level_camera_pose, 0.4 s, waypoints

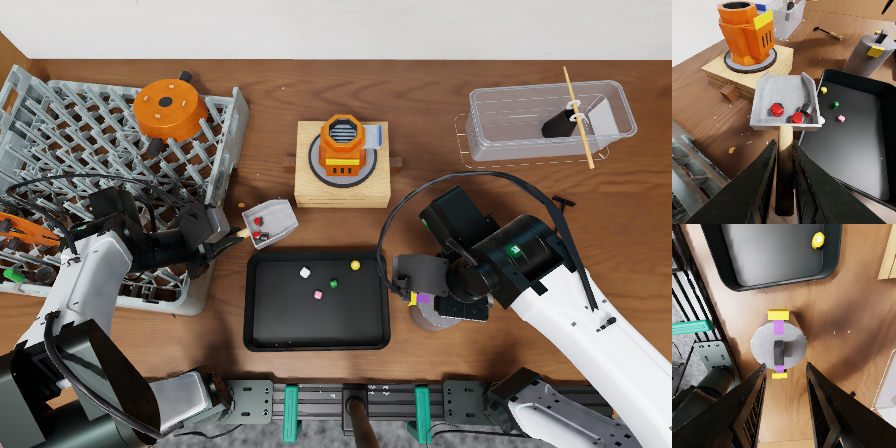R 174 632 111, -1 100 3, 12 -3 99, 39. L -180 668 212, 76 55 34, 41 0 -91, 14. Camera 789, 0 94 33, 100 0 0
R544658278499600503512497599039 L455667303576555534541500409014

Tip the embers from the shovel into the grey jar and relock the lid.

R546665276500600500513500599040 L455667303576554535541500409000
